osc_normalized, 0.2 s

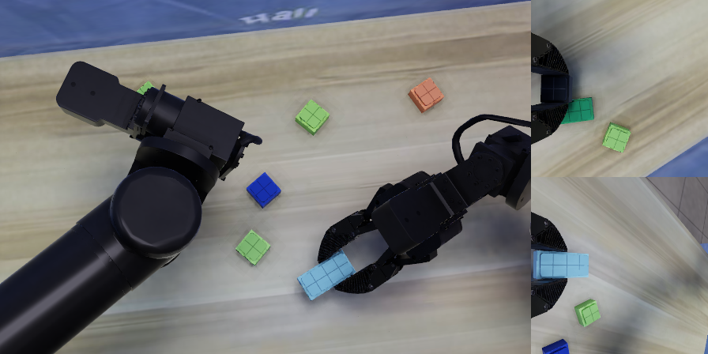R 196 -92 60, -21 67 -71, 95 31 0, 30. L 366 68 61, 12 16 -98, 79 -61 0, 31. Camera 154 7 972, 18 -5 -98, -25 -97 0

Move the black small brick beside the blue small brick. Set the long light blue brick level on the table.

[-0.081, 0.067, -0.014, 0.006, -0.002, -0.020, 0.99, -0.115, -0.052, -0.002, -0.010, 0.009, -0.065, 1.00]
